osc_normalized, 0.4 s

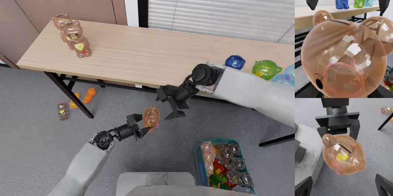R 404 -7 779, -21 59 -78, 94 33 0, 89. L 383 45 689, 43 -90 -9, -90 -43 0, 52. Base. Camera 159 58 1321, 48 0 -88, 0 -100 0

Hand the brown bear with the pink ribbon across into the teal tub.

[-0.082, 0.232, -0.250, 0.007, 0.007, 0.022, -0.99, 0.003, -0.001, 0.003, 0.000, 0.000, 0.000, 0.10, 0.000, 0.000, 0.000]
